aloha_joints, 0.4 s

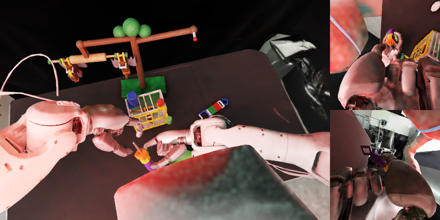R joints 51 -44 13 103 -57 13 0, 276 60 149, -57 80 -17, -74 -42 52, 22, tips -42 -82 196, -40 -112 197, -23 -78 100, -3 -80 92, 15 -86 82. L joints 112 -62 -18 114 -78 34 9, 330 90 249, -45 -22 -87, 77 -59 -25, 43, tips -47 76 196, -45 127 198, -19 78 98, 0 79 93, 19 85 82. Camera 190 34 806, 35 -10 -93, -27 -96 0
[1.949, -1.076, -0.317, 1.989, -1.359, 0.588, 0.156, 0.44, -0.047, 0.076, 0.196, -0.045, 0.127, 0.198, -0.019, 0.078, 0.098, 0.000, 0.079, 0.093, 0.019, 0.085, 0.082, 0.891, -0.773, 0.223, 1.790, -0.995, 0.224, -0.001, 0.23, -0.042, -0.082, 0.196, -0.040, -0.112, 0.197, -0.023, -0.078, 0.100, -0.003, -0.080, 0.092, 0.015, -0.086, 0.082]

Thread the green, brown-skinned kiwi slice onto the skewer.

[1.999, -1.079, -0.293, 1.914, -1.372, 0.647, 0.219, 0.62, -0.050, 0.070, 0.197, -0.049, 0.136, 0.198, -0.019, 0.078, 0.098, 0.000, 0.079, 0.093, 0.019, 0.085, 0.082, 0.891, -0.773, 0.223, 1.790, -0.995, 0.224, -0.001, 0.00, -0.043, -0.081, 0.196, -0.040, -0.111, 0.197, -0.023, -0.078, 0.100, -0.003, -0.080, 0.092, 0.015, -0.086, 0.082]
